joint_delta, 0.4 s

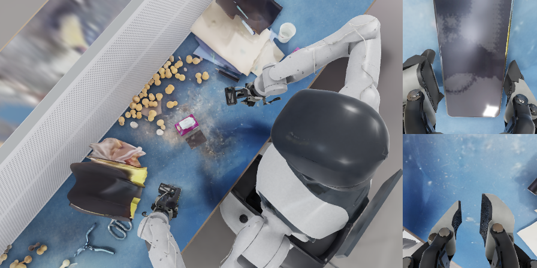R joints -23 -23 3 -130 -23 20 59, 310 -167 120, 24 25 -94, 71 -70 0, 21. L joints 85 -19 -57 -96 62 -42 -21, 288 372 10, 12 -32 -94, -95 -32 -1, 70. Camera 231 215 1411, 9 -12 -99, -79 -62 0

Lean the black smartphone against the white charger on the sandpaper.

R500500500500500500500501 L504513497489488502497459
